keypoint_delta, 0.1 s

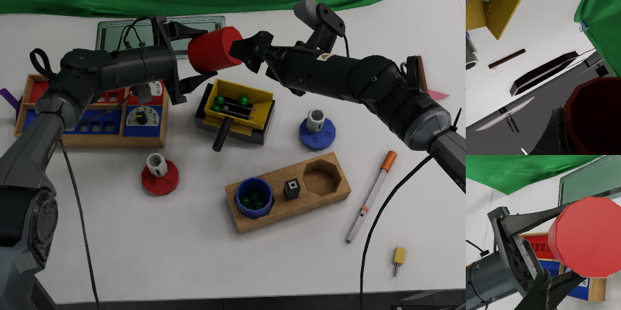R 15 605 423, -70 48 53, 62 78 11, 87. L -73 655 470, 79 42 46, -21 -52 83, 64. Camera 858, -3 92 39, 100 4 0

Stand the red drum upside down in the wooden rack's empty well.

R484504516502488511499503500 L500500500502506490498494509
